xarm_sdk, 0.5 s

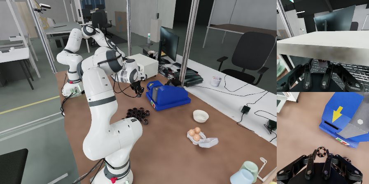R 435 -2 121, 28 10 -96, 39 -92 2, 43. L 715 598 112, 90 35 -27, 36 -93 0, 56. Camera -126 -927 853, 43 71 -55, 86 -52 0
right.set_servo_cartesian([435.1, -2.5, 121.3, 178.9, -17.1, 23.0])
right.set_gripper_position(420)
left.set_servo_cartesian([714.8, 598.3, 111.6, -179.4, -74.1, 20.7])
left.set_gripper_position(542)

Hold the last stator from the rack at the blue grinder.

right.set_servo_cartesian([373.1, -15.6, 99.2, 179.8, -17.0, 46.6])
right.set_gripper_position(29)
left.set_servo_cartesian([734.4, 597.2, 87.4, -179.5, -72.7, 19.8])
left.set_gripper_position(541)
